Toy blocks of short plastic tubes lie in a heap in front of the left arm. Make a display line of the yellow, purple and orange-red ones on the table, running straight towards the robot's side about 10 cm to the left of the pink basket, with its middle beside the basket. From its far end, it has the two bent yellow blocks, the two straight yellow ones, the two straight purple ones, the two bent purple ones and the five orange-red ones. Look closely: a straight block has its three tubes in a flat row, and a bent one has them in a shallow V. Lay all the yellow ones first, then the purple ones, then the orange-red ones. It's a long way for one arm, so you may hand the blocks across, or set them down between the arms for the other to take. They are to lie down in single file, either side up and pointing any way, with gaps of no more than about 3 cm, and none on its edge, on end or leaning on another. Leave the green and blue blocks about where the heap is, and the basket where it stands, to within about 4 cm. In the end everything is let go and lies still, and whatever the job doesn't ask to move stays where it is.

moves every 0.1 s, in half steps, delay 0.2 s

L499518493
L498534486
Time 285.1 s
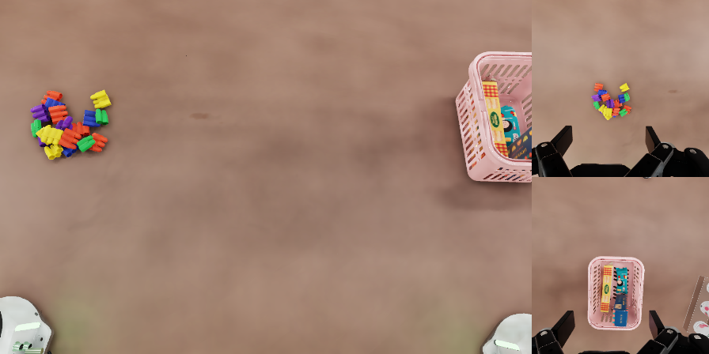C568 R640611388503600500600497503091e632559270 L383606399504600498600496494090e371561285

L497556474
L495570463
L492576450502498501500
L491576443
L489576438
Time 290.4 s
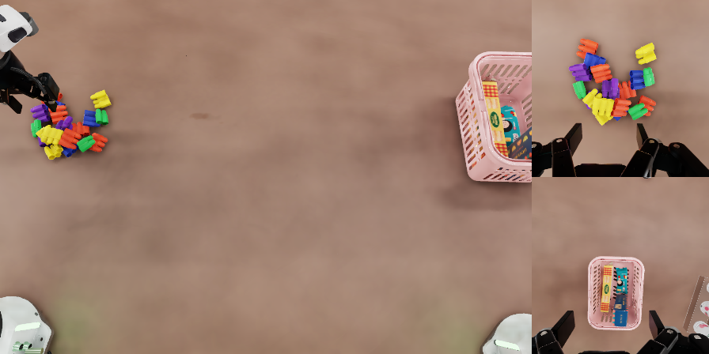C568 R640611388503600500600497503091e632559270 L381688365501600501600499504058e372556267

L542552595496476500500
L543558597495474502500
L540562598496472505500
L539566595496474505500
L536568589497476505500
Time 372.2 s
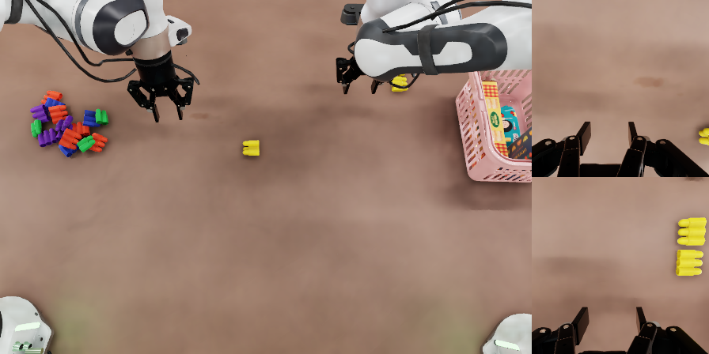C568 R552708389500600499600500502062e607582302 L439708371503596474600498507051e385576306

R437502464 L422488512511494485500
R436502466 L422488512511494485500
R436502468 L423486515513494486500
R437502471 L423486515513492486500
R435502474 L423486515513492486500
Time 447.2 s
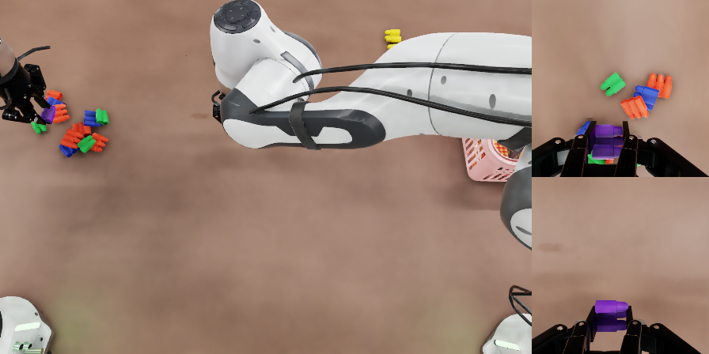C568 R490702361500600503600500502036e581593293 L373703371501600502516498599036e373560282

R507502481492502498490 L501496474
R505500485494502499490 L500496476
R500498487493502501490 L502492481
R499496488 L501490487
R499496493 L502490492
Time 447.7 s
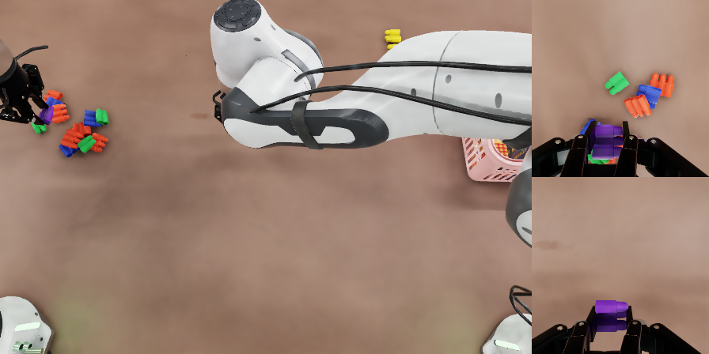C568 R492702359501600502600499502036e581592292 L373703369500600500515500599036e372559280

R499496497 L500492496
R500496500 L500496500
hold
hold
L499504502
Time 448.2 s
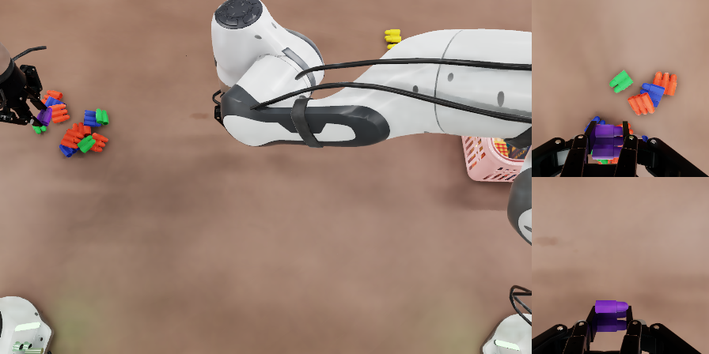C568 R491702358501600500600499501036e582592293 L373702368500600500515500599036e372559278

L499504502
L499504502
L499504502
L499504502
L499504502
L499504502
L499504502
L499504502
L499504502
L499504502
L499504502
R518502504 L522504501501506503490
R537504506 L546504501501510503490
R558504507 L572504501503514503490
R575504509 L589506499505518504490
R582502509 L593506499507520503490
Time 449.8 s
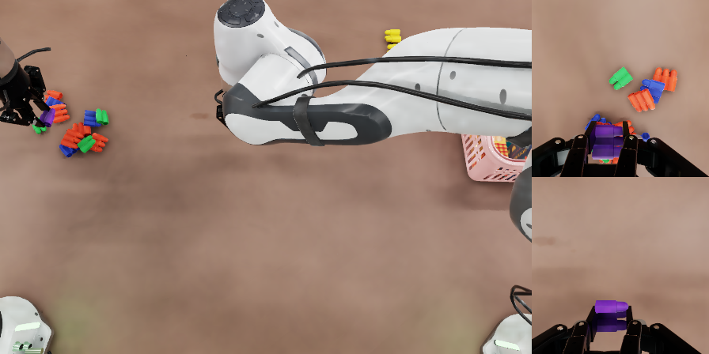C568 R496703359502600499600498501036e584590293 L379702367499600500520500598036e373559278

R583500506 L593508499509522504490
R584500504 L590508500511526505490
R582500503 L589508499511528505490
R581502502 L589508499511528505490
R580502504 L589508499511530505490
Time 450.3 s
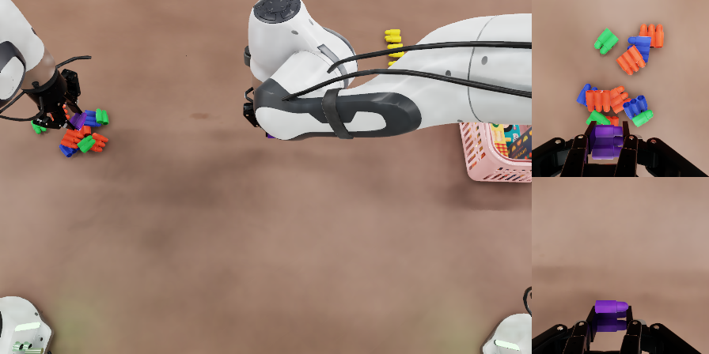C568 R509704361502600498600498501036e589584292 L395703366496600504535497594036e377559278

R581502507 L590506500510532507490
R581500507505500503490 L592506501510532507490
R580500508505500503490 L594506502511534505490
R580500508505500504490 L594506506513534506490
R580500508505500504490 L594506511513536506490
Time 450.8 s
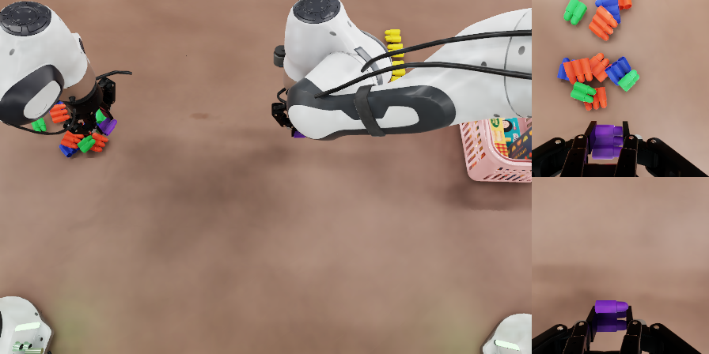C568 R525705362502600498600498501036e597578291 L414704364492599512556494583036e382560278

R580500508505502504490 L595506513512536508490
R580498508 L597506514512536508490
R580498508 L599506515512536508490
R578498508 L602506514510536507490
R578498508 L602506514511536505490
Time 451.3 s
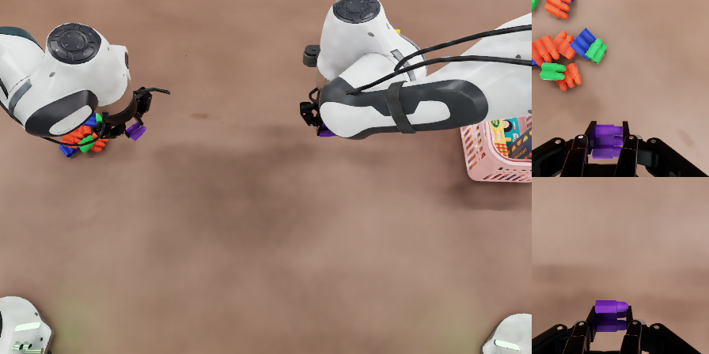C568 R538707363502600498600498501036e602574289 L429705363491598520573493568036e387561279

R577498509 L602506514511536505490
R579498510 L602506514513536506490
R579498510 L602508512510536507490
R579498510 L603508510510536507490
R576496511505500503490 L605508511510536507490
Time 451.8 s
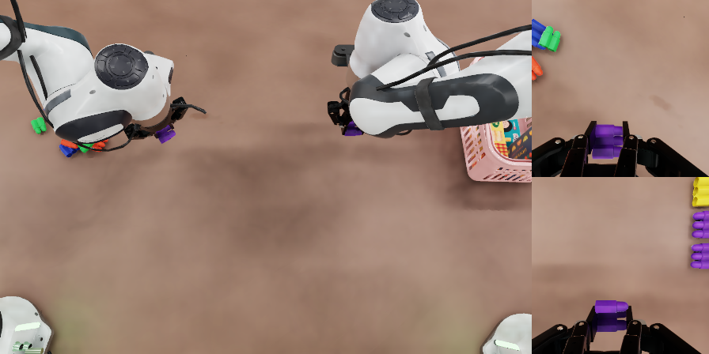C568 R553708365502600498600498501036e607571288 L446706362492596528588494547036e394564281

R576496511505500503490 L605506511510534507490
R575496510505500503490 L604506513510534507490
R575496510505500503490 L602506512510532507490
R576498511505500503490 L602506512510532507490
R576498511505500503490 L601506510507532508490
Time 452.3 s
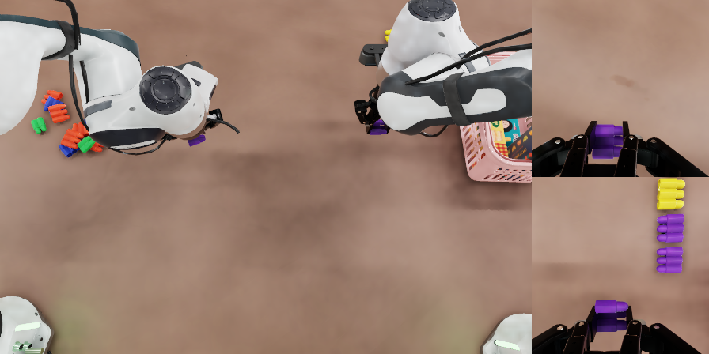C568 R569709366502600497600498501036e612569287 L465707361495593536597495525036e402568282

R576502513507502503490 L601508510507530508490
R574504512507502503490 L601508511507528508490
R567514513507500503490 L601514511507526508490
R557520515507500503490 L594520511507524508490
R536516512505500503490 L571518513506516507490e538536522
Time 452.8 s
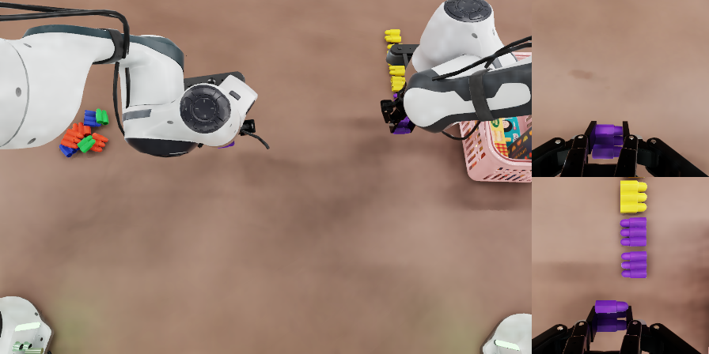C568 R582711368502600498600498501036e616568287 L481708360499592540600497510036e409572284

R518522513505500503490 L553528514505512504490e533536524
R505528513506500501490 L542534515504508502490
R500532515506500501490 L530534516
R500536515 L525534514
R500536515 L523532513
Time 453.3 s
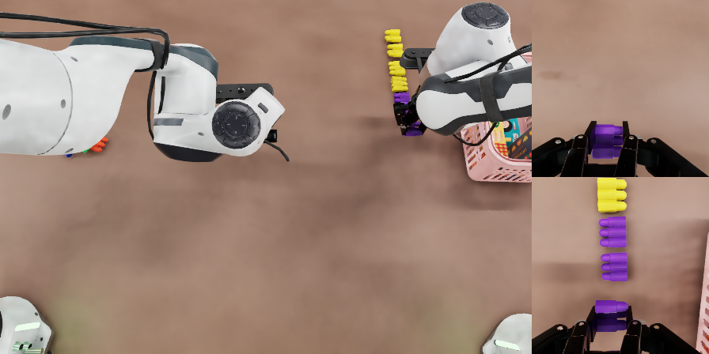C568 R587715367501600499600499501036e617568288 L489714360499591542600501501036e415577286

R499532517 L522526510
R499528517 L519522511
R499520517 L517514510
R499518517 L516514512
R500518515 L515514511
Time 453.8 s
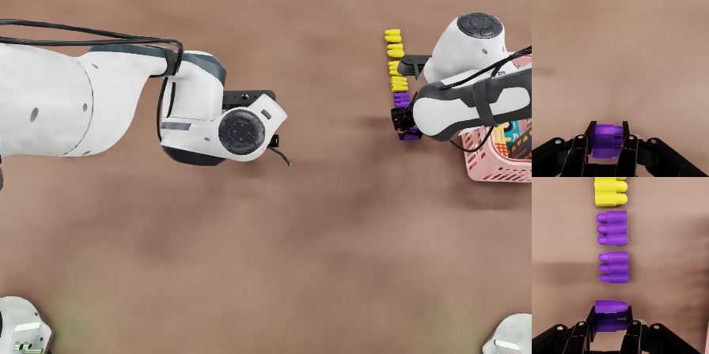C568 R586719367501600498600499501036e616570290 L490718360498591542600501501036e417580288

R499520513504500502490 L512516512501502498490
R499520511 L512514512
R499516513 L514508513
R500512515 L516504514
R499510517 L516502514
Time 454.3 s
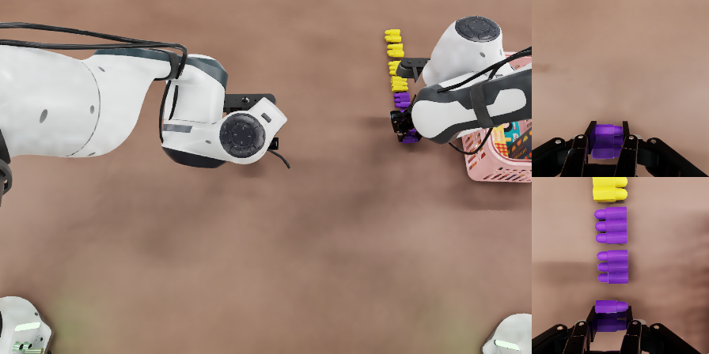C568 R587721366501600498600499501036e616570291 L490721360498591542600502501036e418581288

R499508517 L514502513
R499508517 L514502513
R500508513 L512502512
R500508509 L507502508
R499504506 L505502504
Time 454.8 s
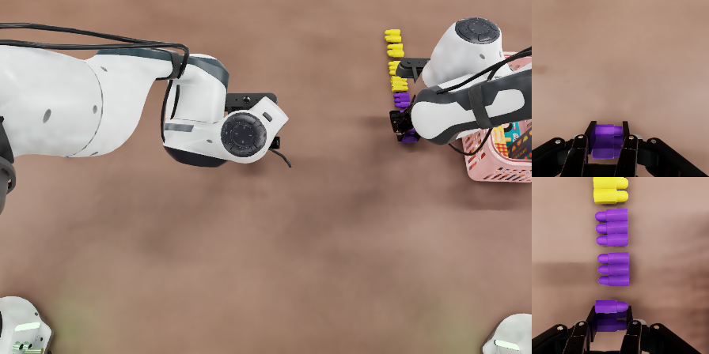C568 R586721368500600499600500501036e616571292 L491721361499591542600501501036e419582289

R498500504
R497498503
R497496503
R497498503
hold
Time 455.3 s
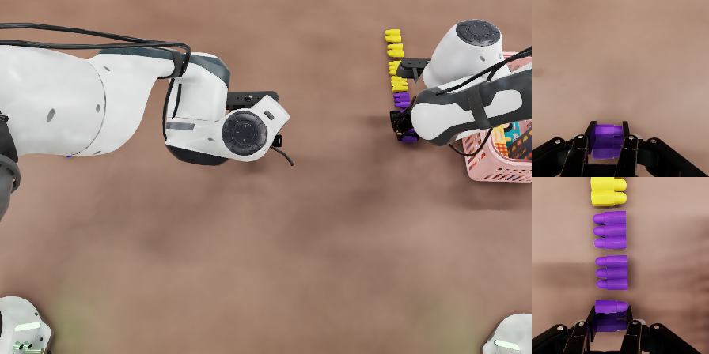C568 R587722368500600500600500501036e616571293 L492721362500591543600500500036e419583289

hold
hold
hold
hold
hold
hold
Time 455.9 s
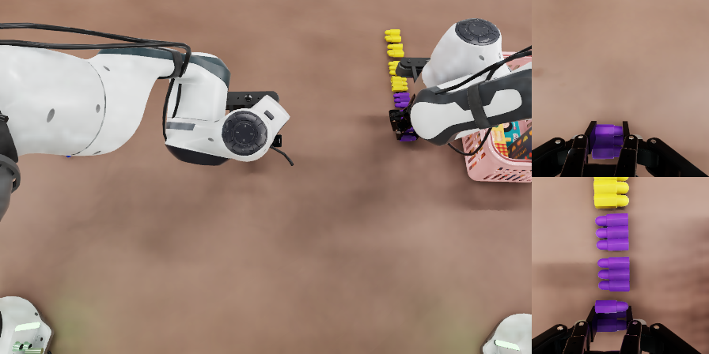C568 R586722369500600500600500501036e616571293 L492721362500591543600500500036e419583289

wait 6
R501496498500500500515 L499500497500500500515
R501492498500500500515 L499500497500500500515
R501492498500500500515 L499500497500500500515
R501492498500500500508 L499498497500500500510
R501478498 L500472491
R501464498 L501446483
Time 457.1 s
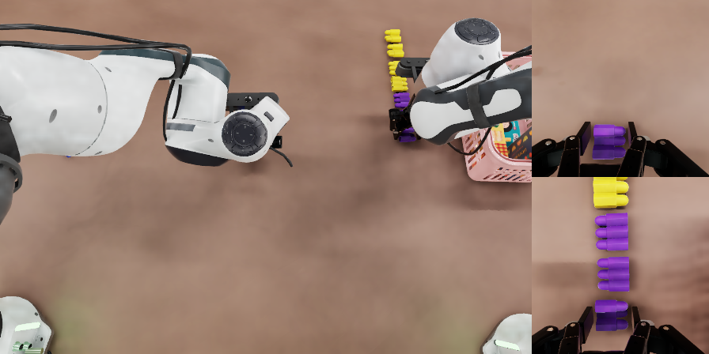C568 R586722369500600500600500501051e616571292 L491722361499591542600501500050e419583289

R495440496 L481426478
R492418494 L460412473500498500500
R472418489502500501511 L426420479497496501508
R454426485502500501511 L399432484495494502508
R438448482502500501510 L384450493493492501507
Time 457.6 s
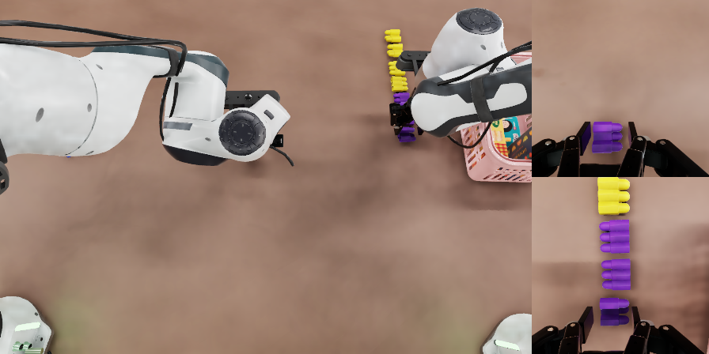C568 R585715370500600499600500501052e616569290 L491716360501590543600499499051e416579288

R428466480 L383464496491490500500
R423480480 L388472499489490499500
R424488483 L393476499488490497500
R426492488501506498500 L397476499488490497500
R426496492501506498500 L398476497486490496500
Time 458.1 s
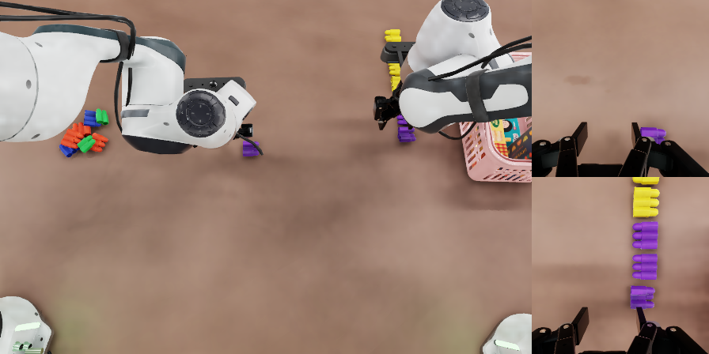C568 R572708367500600500600500503062e614567285 L472712363499592539600500503059e406572287

R426500494 L398474497486488496500
R425504496 L398474497486488496500
R426506499 L400474498486488496500
R426508499 L401474496486486496500
R427506501 L403474495487486494500
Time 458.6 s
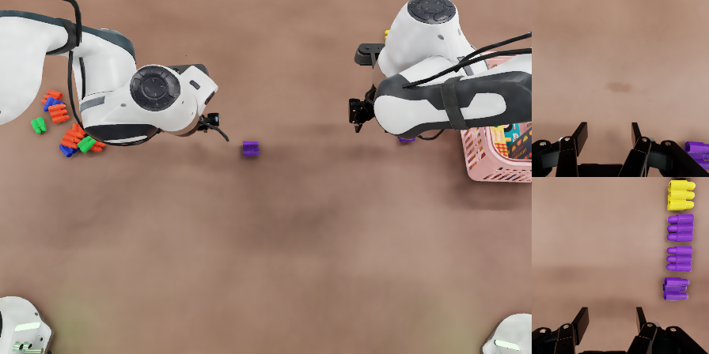C568 R558707364499600500600501502062e610569285 L454712367497595532600500508059e398569288

R427506501 L406474494485486493500
R427506501 L407476492485488493500
R428506502503504495500 L406476494485488495500
R428506504503504495500 L408476495486488496500
R428504504504502495500 L408476495486486496500
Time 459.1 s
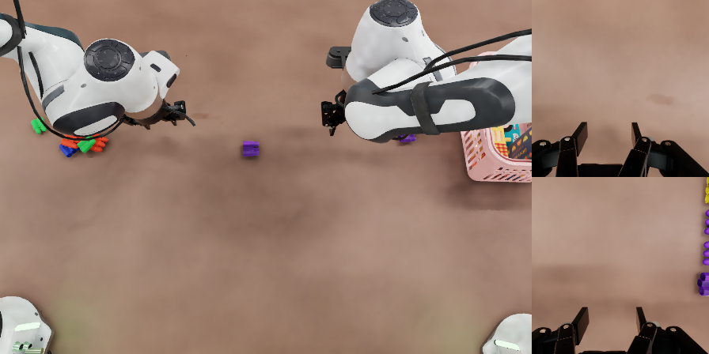C568 R542707362498600498600502502062e604572287 L434712371497597524599499515059e390566289

R427504506504502495500 L409476493486486496500
R428506504504502495500 L409476493485486495500
R429506505504504495500 L408476490485486495500
R427506506504504495500 L408476490484488497500
R427506506504504495500 L409476491484488497500
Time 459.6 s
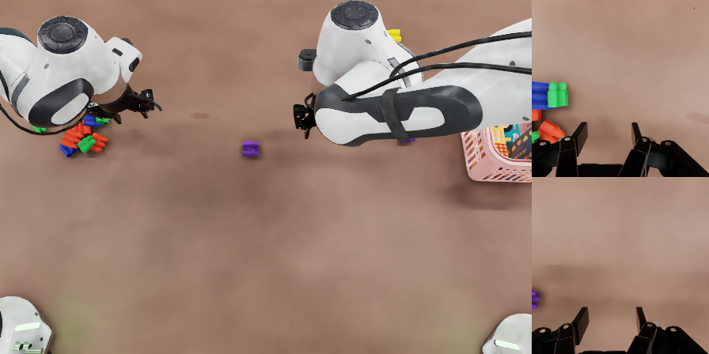C568 R529707360499600498600501502062e598575289 L418711374498598518598498521059e384565289

R426506508504504495500 L412476490485488495500
R426506508504504495500 L416476492486488496500
R425506509504504495500 L417476494486488496500
R425506509504504495500 L420476496486488496500
R425506509504504495500 L420476501487488494500
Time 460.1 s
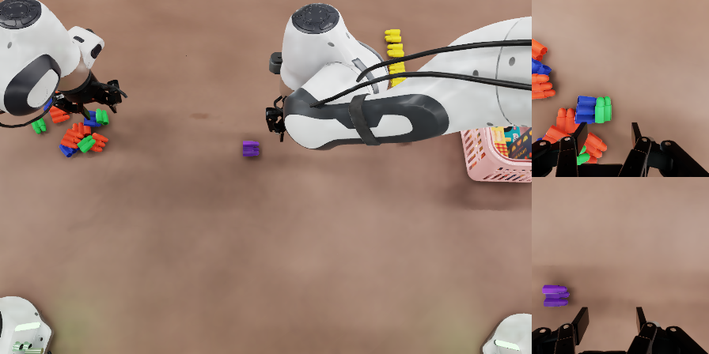C568 R513707358499600498600501502062e591581290 L398711376497599510596500528059e378564290

R425508509506504496500 L419476504487490494500
R429508511505504498500 L422476506487490494500
R448508513505504498500 L446478502489492495500
R456510515504504495500 L459482503492494494500
R464510516504504495500 L471486502492494494500
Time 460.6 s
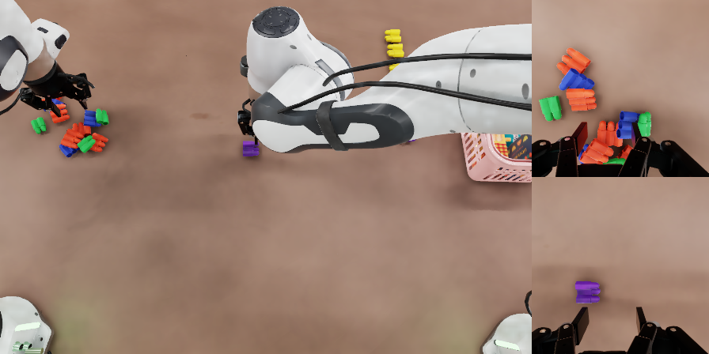C568 R500707356499600498600501503062e585587291 L382710378497600505595501532059e374564291

R466508515506504496500 L473488501492494494500
R469508514506506496500 L475490502492494494500
R480506515506506496500 L487492500494494495500
R486508516506506496500 L493498501494496495500
R491510515505504498500 L497502501494496495500
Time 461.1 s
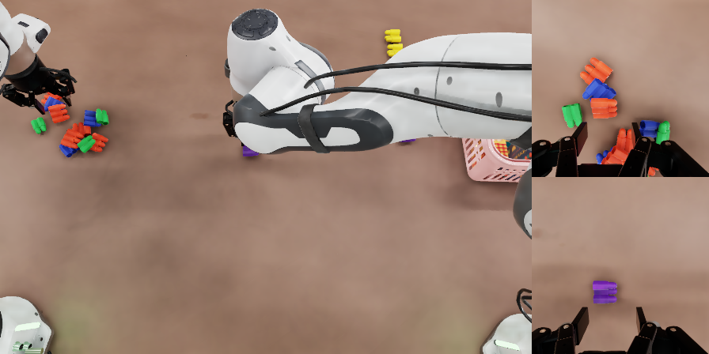C568 R495708356499600497600501503062e582591292 L375709379498600503594501533059e372564291

R492512516505504498500 L497506503494496495500
R491514515506504496500 L494506504494496495500
R487514514506504496500 L492508503494496493500
R488514512506504496500 L492506503494496493500
R491510514505504498500 L497502503496496494500
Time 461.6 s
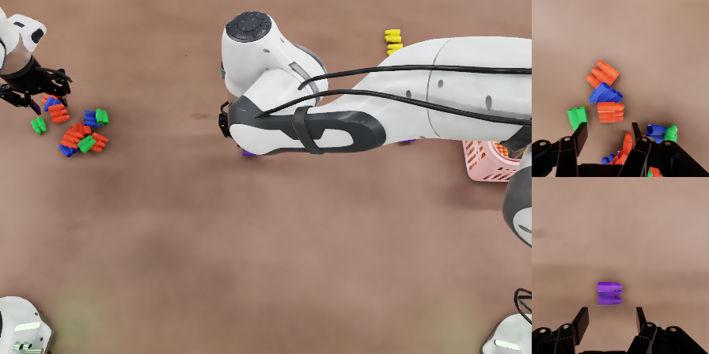C568 R493710356499600498600501503062e581593293 L373711379498600502594502534059e371565292

R495506515505506498500 L503498503496496494500
R500504515506506496500 L507496503496496494500
R501502516506506496500 L510494502496496494500
R502502514506506496500 L510494502496496494500
R499502511505504498500 L511494501496496494500
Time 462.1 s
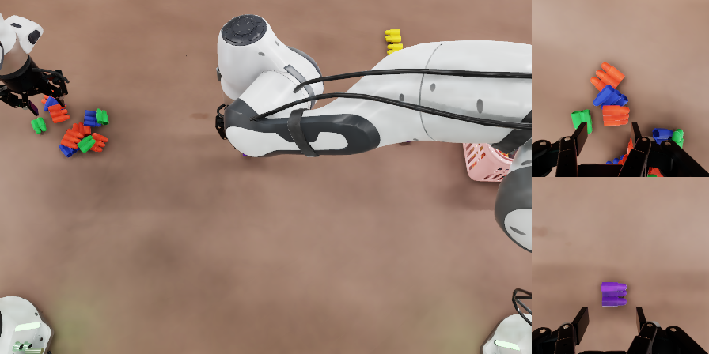C568 R492711357500600498600500502062e580594293 L371712380498600501594502534059e371565293

R499502506 L509496500
R500502504 L507498499
R500500504 L504500500
hold
hold
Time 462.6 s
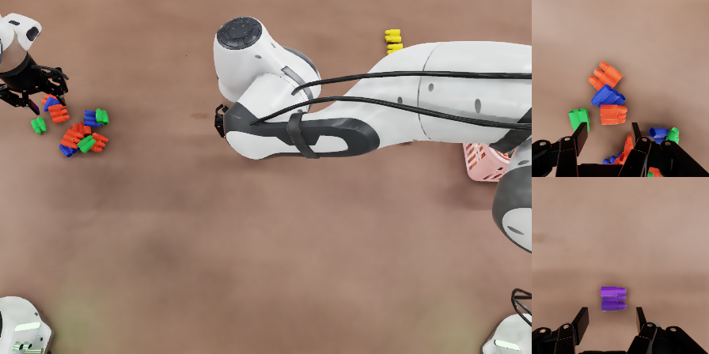C568 R492711358501600500600499500062e580595294 L372711380500600500593500536059e371565293

hold
hold
hold
hold
hold
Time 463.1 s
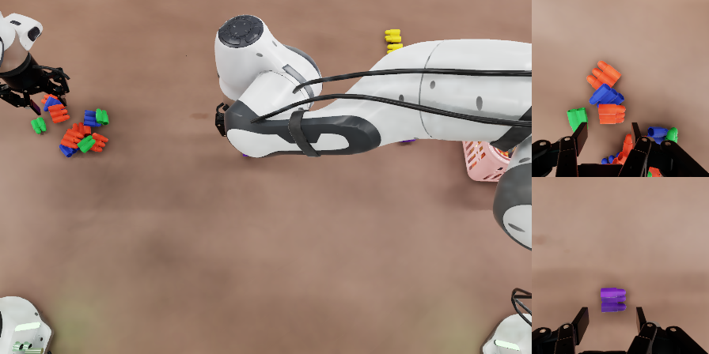C568 R492711358501600500600499500062e580595294 L373712380501600500594500535059e371566294

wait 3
R500514504502496501500 L502512505502502501500
R498528508502494501500 L502524510
R497542507502494501500 L503538512
R497552507502494501500 L502550514504502500500
R495550506 L500550513
R494544508 L501548512
R493534506 L501536503
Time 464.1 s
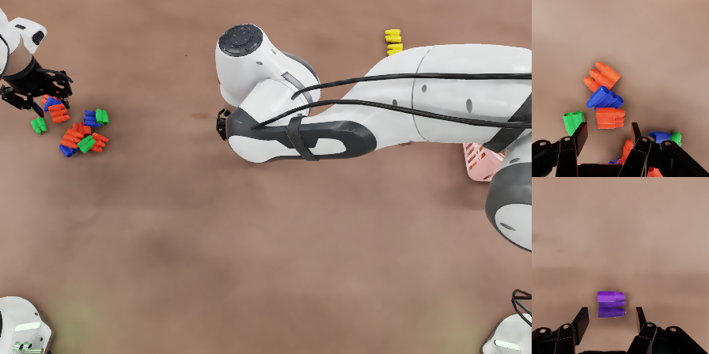C568 R492718358501600501600499502062e579598295 L373718380500600500594500535059e372568298

R494524504499496502500 L501526498500500500500
R494512504 L501514498
R494504504 L502506501
R494500504 L503502503
R494500504 L503500503
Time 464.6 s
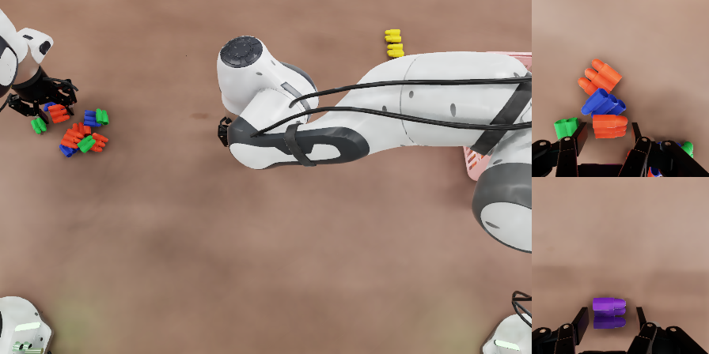C568 R492722358501600500600499502062e578601296 L373722380500600499594500535059e372570301

R495500502
R497500503
R497500503
R497502501
R497502501499500502460 L502502501503500499460
R497502501499500502460 L503502499502500501460
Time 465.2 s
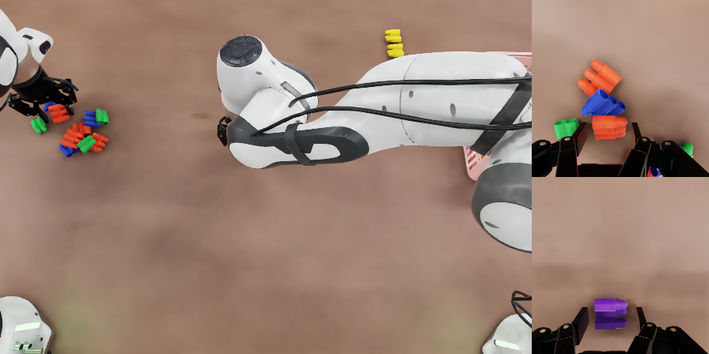C568 R492722358501600500600499503062e578601296 L373722380500600499594500535059e372570301

R498500499499500502460 L501502498500500500460
R500500500499500502460 L500502496500500500460
R501500498499502502464 L500502496500500500463
R501500498498502499464 L500502496500500500463
R501500498498502499464 L500502496500500500463
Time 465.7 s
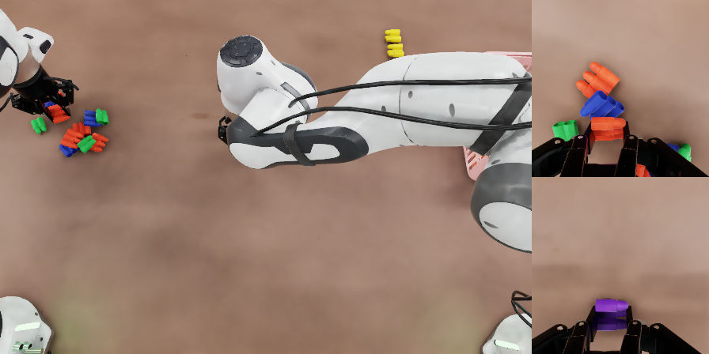C568 R491722359500600501600500504036e578601296 L373722381500600500594500535036e372570301

L500502496
L500502496
L500502496
L500502496
R501490498 L500492496
